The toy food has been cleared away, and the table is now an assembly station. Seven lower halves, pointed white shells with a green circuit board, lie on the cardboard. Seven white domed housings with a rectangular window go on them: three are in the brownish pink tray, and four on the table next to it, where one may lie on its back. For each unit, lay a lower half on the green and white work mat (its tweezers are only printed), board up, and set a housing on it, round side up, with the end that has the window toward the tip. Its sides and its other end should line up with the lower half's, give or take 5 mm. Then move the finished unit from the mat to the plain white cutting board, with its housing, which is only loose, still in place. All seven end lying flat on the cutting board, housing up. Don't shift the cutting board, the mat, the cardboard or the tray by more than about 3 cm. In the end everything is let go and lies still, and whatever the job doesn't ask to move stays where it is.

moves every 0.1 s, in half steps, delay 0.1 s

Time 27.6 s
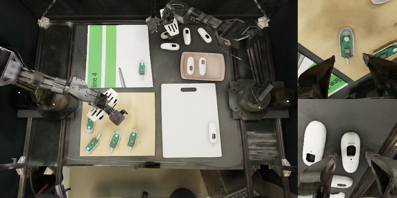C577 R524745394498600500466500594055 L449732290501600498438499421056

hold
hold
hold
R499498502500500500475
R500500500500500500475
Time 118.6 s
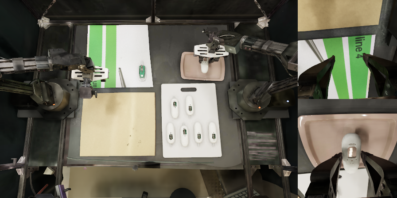C577 R565734349501600501600499497036 L437726323500600498400500498056

R392484489502496501500
R370490484500492500500
R361490484502492501500
R360492485
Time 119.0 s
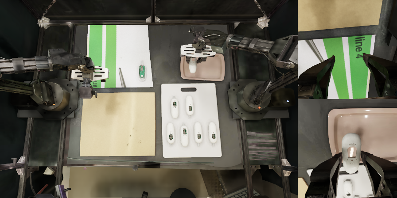C577 R548732347501600501600499499036 L437726323500600498400500498056

R358490485
R359490483501496503500
R357488482501494503500
R361486484501494503500
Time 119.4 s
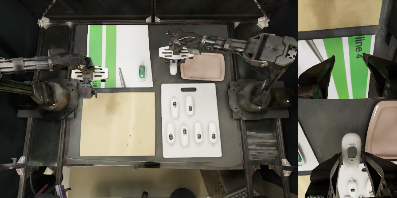C577 R524732345502600501600498501036 L437726323500600498400500498056

R365486481
R397486485
R424484489
R457482495
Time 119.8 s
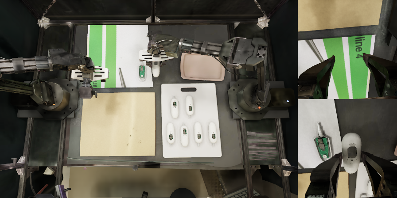C577 R504732342502600500600498503036 L437726323500600498400500498056

R477482497
R488484498
R490484497
R490484497
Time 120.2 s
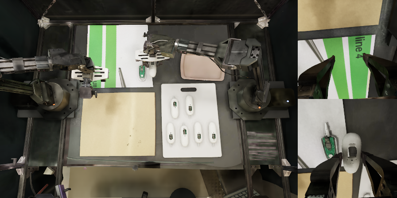C577 R501732342502600500600498503036 L437726323500600498400500498056

R490484497
R493486496
R494486499
R496488498
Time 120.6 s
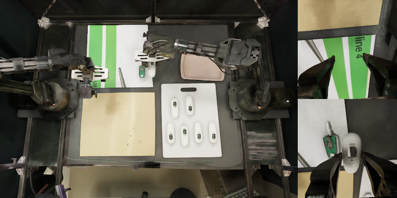C577 R501731342502600501600498503036 L437726323500600498400500498056

R498492499
R499492502
R497492501
R499496502
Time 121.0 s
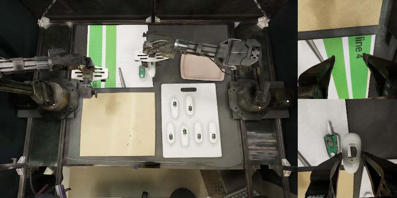C577 R500731342501600501600499503036 L437726323500600498400500498056

hold
hold
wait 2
R489504499
R480506498
